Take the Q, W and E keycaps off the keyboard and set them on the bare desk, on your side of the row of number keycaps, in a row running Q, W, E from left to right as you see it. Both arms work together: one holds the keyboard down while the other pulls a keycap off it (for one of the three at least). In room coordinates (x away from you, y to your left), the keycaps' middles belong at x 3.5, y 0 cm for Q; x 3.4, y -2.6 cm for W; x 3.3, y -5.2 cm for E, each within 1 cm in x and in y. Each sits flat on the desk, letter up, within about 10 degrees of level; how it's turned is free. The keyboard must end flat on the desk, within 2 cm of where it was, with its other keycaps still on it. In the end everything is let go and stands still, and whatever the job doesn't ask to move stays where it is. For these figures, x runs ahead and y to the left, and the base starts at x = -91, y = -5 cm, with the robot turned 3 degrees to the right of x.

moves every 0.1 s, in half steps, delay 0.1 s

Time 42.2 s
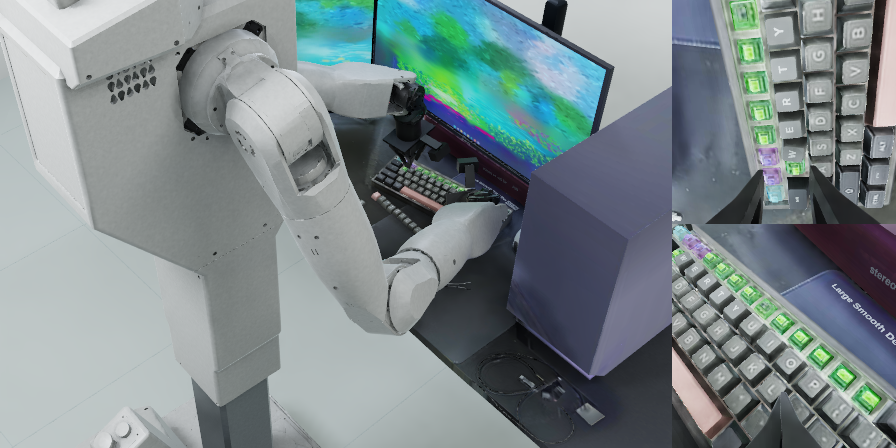C546 R563891650489563577599501513000e512825521 L537886678511599511431515429028e426815652 E500544

R496518499 L501504493
R496518499 L502502494
R496520499
R496520499
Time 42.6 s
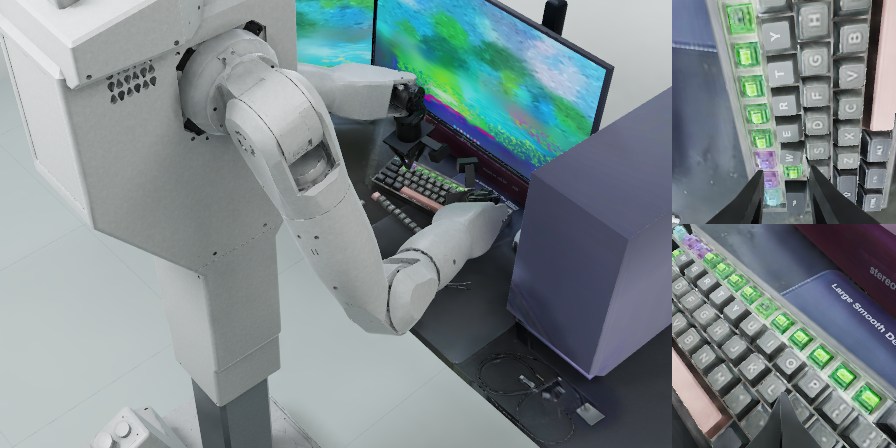C546 R563891650489563577599501513000e512825521 L537886677511599510431515429028e426815651 E500544

R496518499
R496518499
R496520499
R496518499
R496518499
R496520499
R496518499 L498508499500506500495
R496518499 L497514497500510500495
R496518499 L496510499500506500500
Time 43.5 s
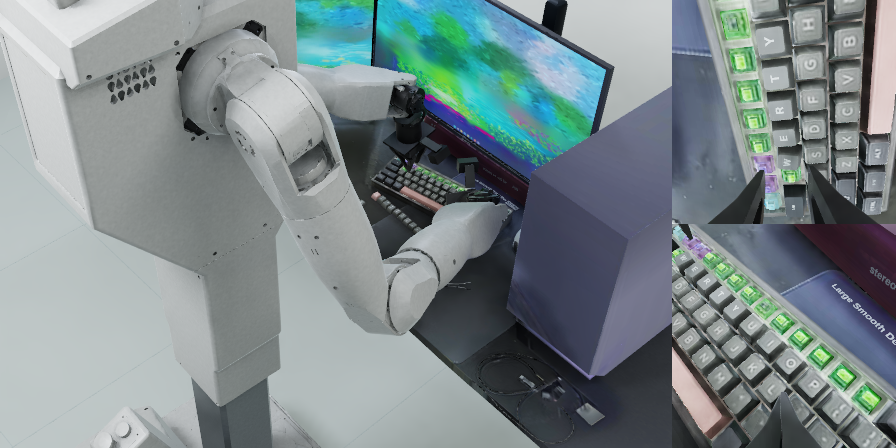C546 R563891650489563577599501513000e512825521 L537887677511599510429515431025e426816651 E500544

R496518499 L497510503
R496518499 L499514502
R496518499 L500514503
R496518499 L501510498
